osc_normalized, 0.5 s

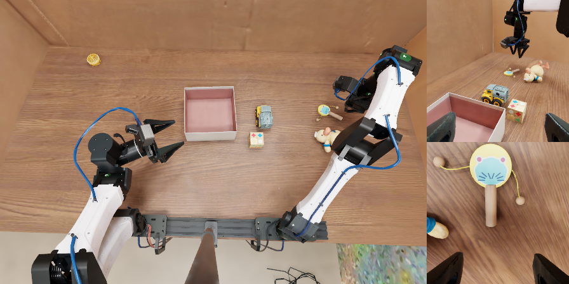R 439 -503 111, 5 -9 -99, 86 -50 9, 54. L 254 109 247, 43 -90 -1, -90 -43 2, 69. Camera 26 3 843, 32 0 -95, 2 -100 1

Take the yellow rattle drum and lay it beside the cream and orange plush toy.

[0.001, 0.000, 0.022, -0.005, -0.010, 0.000, -0.16, 0.000, 0.000, 0.000, 0.000, 0.000, 0.000, -0.50]
